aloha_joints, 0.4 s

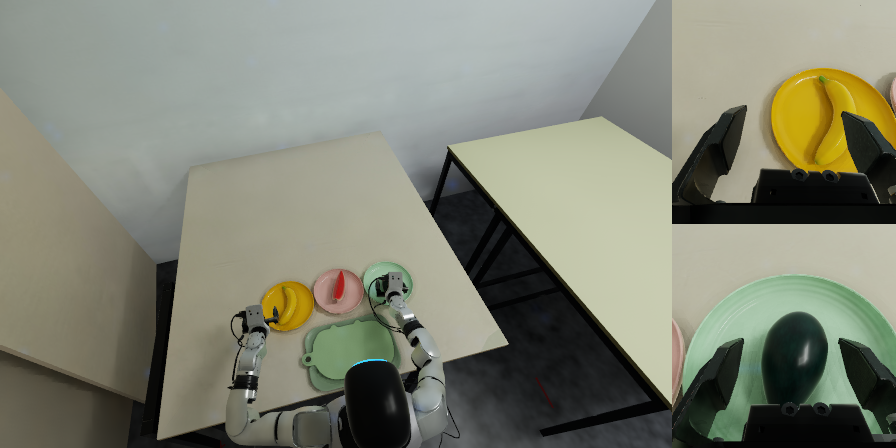R joints -52 -29 48 51 70 9 -17, 480 -160 45, 88 -4 -47, -7 -100 -5, 80. L joints -14 70 -11 -2 -76 28 12, 367 308 125, 90 6 -43, 7 -100 0, 81. Camera -94 65 1091, 65 -3 -76, -8 -100 -3
[-0.246, 1.224, -0.186, -0.028, -1.322, 0.488, 0.209, 0.99, -0.901, -0.499, 0.837, 0.899, 1.222, 0.158, -0.303, 0.98]

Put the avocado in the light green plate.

[-0.246, 1.224, -0.186, -0.028, -1.322, 0.488, 0.209, 1.00, -0.799, -0.776, 0.757, 0.263, 1.389, 0.359, -0.642, 1.00]
